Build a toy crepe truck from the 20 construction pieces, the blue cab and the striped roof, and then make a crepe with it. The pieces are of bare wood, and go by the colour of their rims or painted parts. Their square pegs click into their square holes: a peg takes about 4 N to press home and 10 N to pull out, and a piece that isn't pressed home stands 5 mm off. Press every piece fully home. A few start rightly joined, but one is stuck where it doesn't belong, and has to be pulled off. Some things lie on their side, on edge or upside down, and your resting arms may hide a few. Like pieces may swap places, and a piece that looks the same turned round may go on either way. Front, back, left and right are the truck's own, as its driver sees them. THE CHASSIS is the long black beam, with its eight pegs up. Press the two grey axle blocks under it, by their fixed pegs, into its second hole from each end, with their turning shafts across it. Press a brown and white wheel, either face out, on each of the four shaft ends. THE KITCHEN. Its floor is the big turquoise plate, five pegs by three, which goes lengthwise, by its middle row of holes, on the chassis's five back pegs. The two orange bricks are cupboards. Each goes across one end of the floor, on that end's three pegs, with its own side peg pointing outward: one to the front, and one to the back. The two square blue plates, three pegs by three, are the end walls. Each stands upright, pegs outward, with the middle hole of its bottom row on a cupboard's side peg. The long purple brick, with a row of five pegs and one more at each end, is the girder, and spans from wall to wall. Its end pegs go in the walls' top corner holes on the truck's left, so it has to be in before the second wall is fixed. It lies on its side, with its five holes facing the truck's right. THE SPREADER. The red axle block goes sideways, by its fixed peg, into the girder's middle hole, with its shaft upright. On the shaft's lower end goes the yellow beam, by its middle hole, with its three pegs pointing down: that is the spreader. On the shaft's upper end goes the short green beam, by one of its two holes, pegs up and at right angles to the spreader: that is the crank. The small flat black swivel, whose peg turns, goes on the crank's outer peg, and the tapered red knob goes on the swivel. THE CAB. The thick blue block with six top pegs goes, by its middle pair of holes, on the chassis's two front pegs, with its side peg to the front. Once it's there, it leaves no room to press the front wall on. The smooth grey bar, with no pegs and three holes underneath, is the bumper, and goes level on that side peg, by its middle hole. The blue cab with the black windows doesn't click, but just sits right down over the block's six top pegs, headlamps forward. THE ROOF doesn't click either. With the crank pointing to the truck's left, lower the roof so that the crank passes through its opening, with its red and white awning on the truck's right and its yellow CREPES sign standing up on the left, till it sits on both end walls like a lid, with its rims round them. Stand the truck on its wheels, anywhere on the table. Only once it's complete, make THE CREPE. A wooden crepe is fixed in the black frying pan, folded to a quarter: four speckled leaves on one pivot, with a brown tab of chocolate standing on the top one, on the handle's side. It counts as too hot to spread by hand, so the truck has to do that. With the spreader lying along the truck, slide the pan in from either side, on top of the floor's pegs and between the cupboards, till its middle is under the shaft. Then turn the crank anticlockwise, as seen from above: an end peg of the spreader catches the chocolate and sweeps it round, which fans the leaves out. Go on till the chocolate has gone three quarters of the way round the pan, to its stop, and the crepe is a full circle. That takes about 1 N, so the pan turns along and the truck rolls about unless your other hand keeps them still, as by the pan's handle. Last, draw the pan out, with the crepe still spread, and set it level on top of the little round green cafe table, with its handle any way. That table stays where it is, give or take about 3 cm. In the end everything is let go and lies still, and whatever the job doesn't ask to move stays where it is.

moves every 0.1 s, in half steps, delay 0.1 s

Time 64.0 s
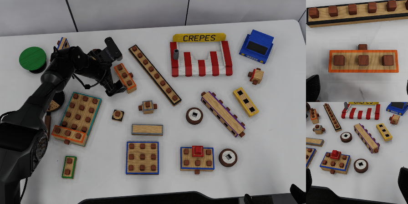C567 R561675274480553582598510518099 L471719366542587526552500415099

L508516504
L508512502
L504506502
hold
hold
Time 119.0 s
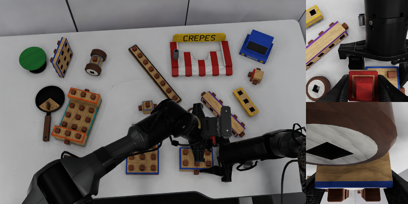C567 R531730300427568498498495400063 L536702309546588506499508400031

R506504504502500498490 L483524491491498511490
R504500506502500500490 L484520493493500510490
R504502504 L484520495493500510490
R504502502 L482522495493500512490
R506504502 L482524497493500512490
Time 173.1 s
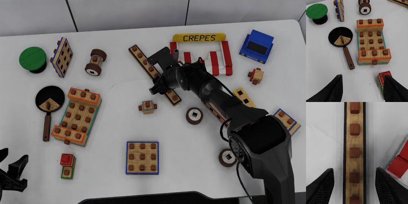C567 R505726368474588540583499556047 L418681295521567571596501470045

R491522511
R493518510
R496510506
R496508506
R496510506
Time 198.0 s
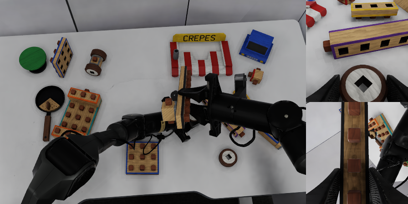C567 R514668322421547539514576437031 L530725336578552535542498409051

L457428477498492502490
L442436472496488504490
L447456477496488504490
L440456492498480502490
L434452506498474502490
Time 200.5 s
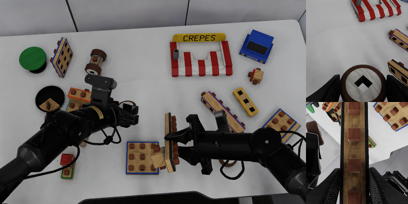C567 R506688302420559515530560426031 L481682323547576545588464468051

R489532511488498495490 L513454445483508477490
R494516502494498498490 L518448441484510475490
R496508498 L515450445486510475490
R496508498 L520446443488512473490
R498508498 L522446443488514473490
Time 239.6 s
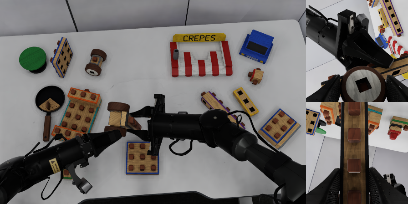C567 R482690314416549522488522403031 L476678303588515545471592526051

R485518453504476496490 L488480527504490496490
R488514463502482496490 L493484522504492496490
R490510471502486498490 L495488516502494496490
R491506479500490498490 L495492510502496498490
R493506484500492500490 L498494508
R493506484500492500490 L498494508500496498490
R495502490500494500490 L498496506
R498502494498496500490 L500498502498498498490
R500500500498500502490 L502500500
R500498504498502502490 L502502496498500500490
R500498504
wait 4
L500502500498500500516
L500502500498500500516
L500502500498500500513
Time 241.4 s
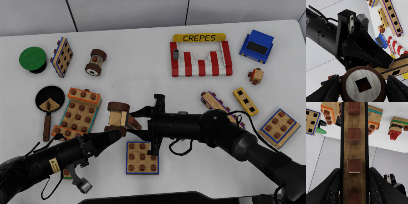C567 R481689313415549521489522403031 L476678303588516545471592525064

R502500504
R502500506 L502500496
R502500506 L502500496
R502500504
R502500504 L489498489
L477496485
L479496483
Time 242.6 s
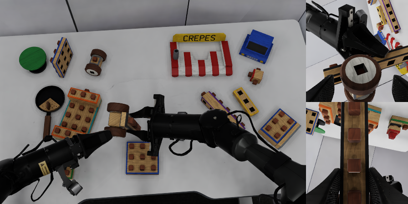C567 R481689313415549521489522403031 L470677302587515546470592525065

L487500479
L487500479
L491500481
L497502484
L501502488
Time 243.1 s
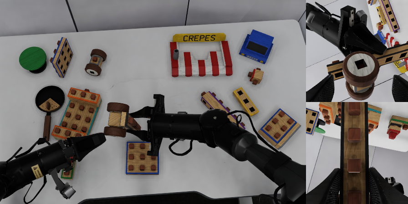C567 R481689313415549521489522403031 L467676300587515546471592525065

L501502488
L501502488
L503502488
L502502492
L502502496
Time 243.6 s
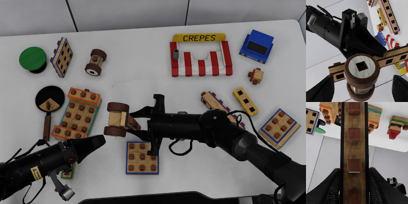C567 R481689313415549521489522403031 L467676299588515545471592525065

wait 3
R502500500504496498490
R506502502510494495490
R510504505519488491490
R514506505527482488490
R518508505533478484490
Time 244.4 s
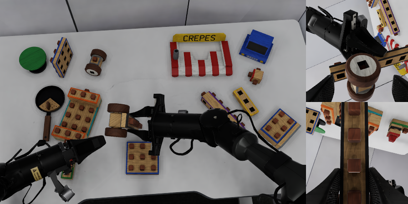C567 R483690315417551521495531405031 L467676299588515545471592525065

R520510503537474482490
R520510503539472482490
R520508503539472482490
R520508501539470482490 L493500518498492500500
R520508499539468482490 L488500535494486498500
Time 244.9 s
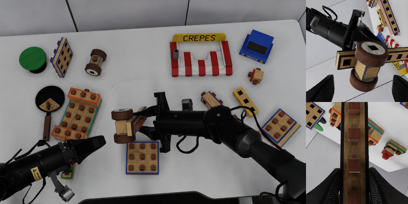C567 R487693317420556521514552416031 L467676299588515545471592525065

R520506499537468482490 L480498563488476497500
R520506499535470482490 L473498586484470495500
R514504497527476488490 L477500577486474497500
R514502497527478490490 L475502577484472495500
R516502497527476488490 L473502580482470493500
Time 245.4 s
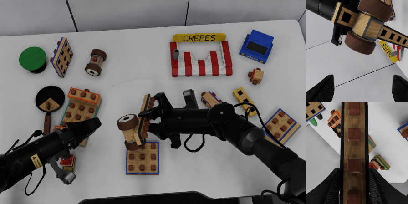C567 R492695318423560520533566432031 L464676310581518556470594514065

R514502497525478488490 L473502576482470493500
R518504495525476488490 L471502580481468491500
R518504497529474486490 L467504586479466489500
R516502497525476488490 L471504572483472491500
R518502497527474488490 L469504574481470489500
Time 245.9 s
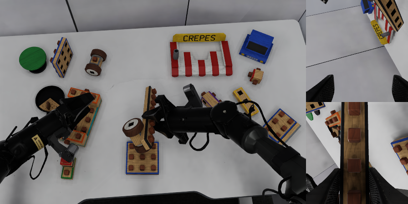C567 R496697320426564520549572451031 L458676327568522570474597495065

R520502497529472486490 L467506578479466487500
R516500497523478489490 L472504562483472489500
R518502497525476488490 L468508564481470487500
R520502497529472484490 L466510570479466485500
R524504497535466482490 L463512578475462480500
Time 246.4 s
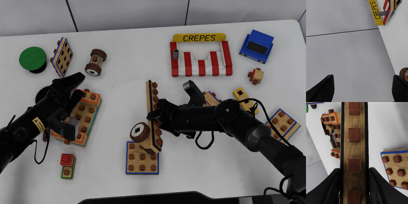C567 R499699321429567519561573469031 L453677338556526579483597480065

R526504498535464480490 L459514580473460478500
R528506500535464480490 L459516574473460476500
R528506500535464480490 L462520570473460476500
R530504500535464480490 L464522564474462474500
R530504498533464480490 L466524560474462474500
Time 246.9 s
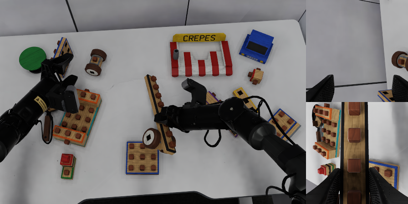C567 R505700323434573520575566504031 L445681354536534587507592461065

R530506498533462480490 L471526554474462474500
R530508498531462478490 L473528548474462472500
R532508498531462478490 L475530545474464472500
R532508498531462478490 L477530541474464472500
R532506500531460480490 L482532537474464470500
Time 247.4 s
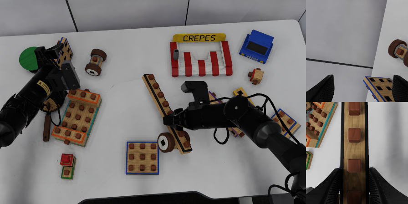C567 R511702324440577520578553532031 L440685363521544587531582452065

R532506498531460480490 L486534533474466470500
R532506498529460478490 L490536527472466470500
R532506498529460478490 L494538526472466470500
R534506498529460478490 L499540520472466470500
R534504500529460478490 L503540518474468468500
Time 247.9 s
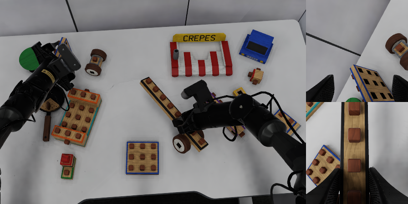C567 R516704326446581521572533561031 L437692369510556582557564449065

R536504500527460478490 L507540514472468468500
R536506498525460478490 L511542511472468468500
R536506498525460478490 L516542507472470468500
R536506500525458478490 L520542505472470468500
R534504498523462479490 L524542501472470470500
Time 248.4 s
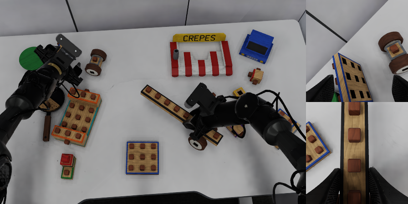C567 R524706327453586521555509583031 L438701372505570571581539456065

R532502498521464481490 L528542498470470470500
R520500497513476489490 L532542494470472468500
R510498495506486494490 L537540492468472468500
R504498494502494498490 L539538490470476470500
R504496496 L539532488474478474500
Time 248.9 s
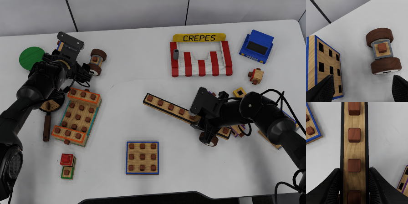C567 R526706327455587522545501589031 L442709372507581558593516467065

R504496496 L537526488477482479500
R502496496 L528522494483488485500
R502496496 L522518499489494489500
L518516501492496494500
L518516503494496494500
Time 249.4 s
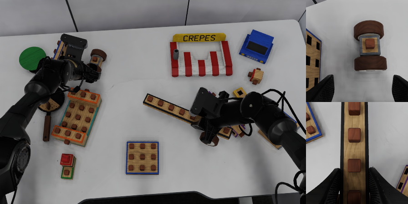C567 R526705327455587522544500590031 L446714371510586550597504475065

L518516503494496494500
L518516503494498494500
L514510501494498496500
L512504501
L510500499
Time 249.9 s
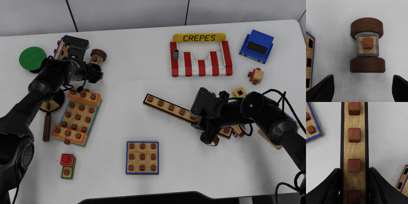C567 R526705327455587522544500590031 L447716372511587549597501477065

L510498499
L510500499
L510498499
L508500498
L506500498
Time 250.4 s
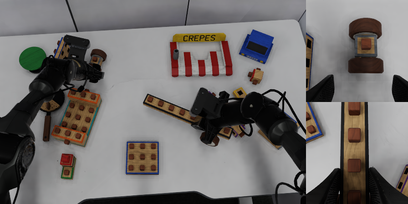C567 R526706326455587522544500590031 L448716372511587548597501476065

hold
hold
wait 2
L502512506
L505524512
L507532516
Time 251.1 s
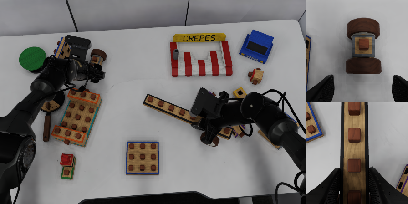C567 R526706326455587522544500590031 L448718372511587547597500477065

L507530518
L505522520
L503510516
L503506514
L503506514
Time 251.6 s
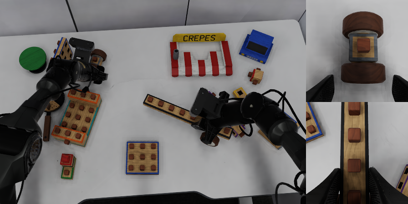C567 R526706326455587522544500590031 L449724375511588546597500477065

L503508516
L503506514
L503508514
L503508514
L501504512
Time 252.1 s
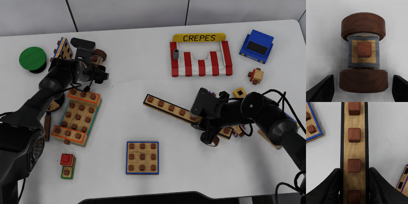C567 R526706326455587522544500590031 L450727376511588546597500477065

L502500508
L502496506
L502494508
L502494506504500498460
L502494506504500498460
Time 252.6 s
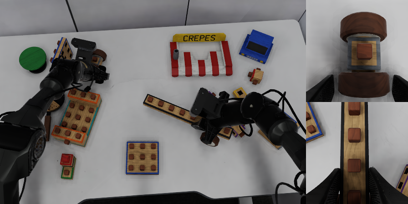C567 R526706326455587522544500590031 L450727377511588547597500477051

L500496504504500500460
L500498504502502500460
L500498502502502500460
hold
hold
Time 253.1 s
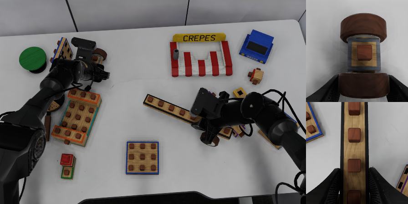C567 R526706326455587522544500590031 L450726377512587548597500477051

hold
hold
hold
hold
hold
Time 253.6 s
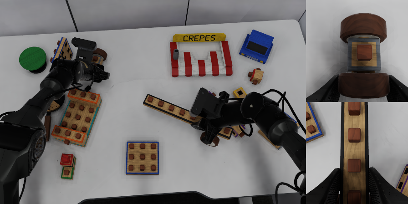C567 R526706326455587522544500590031 L450727377512587548597500476051

R513500509500504500490 L498478500
R525500516500508500490 L498460500
R545498525502516500490 L517450487
R556496530502520500490 L534446474498502502490
R556496528502518500490 L555462459
R551496525502516500490 L566484444498506504490
